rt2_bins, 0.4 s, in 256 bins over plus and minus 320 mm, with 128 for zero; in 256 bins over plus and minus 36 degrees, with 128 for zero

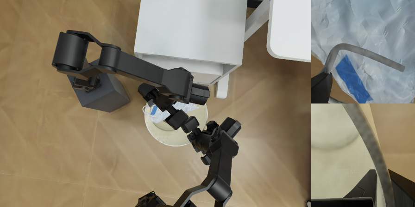R 249 -123 -69, -21 18 -96, 9 -98 -20, 4. L 175 28 34, -35 -19 -92, 28 -95 9, 63. Camera 155 -6 749, 4 9 -100, 89 -46 -1

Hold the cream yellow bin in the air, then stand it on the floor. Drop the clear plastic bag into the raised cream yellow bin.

0 128 128 128 128 128 128 255 128 128 128 128 128 128 0
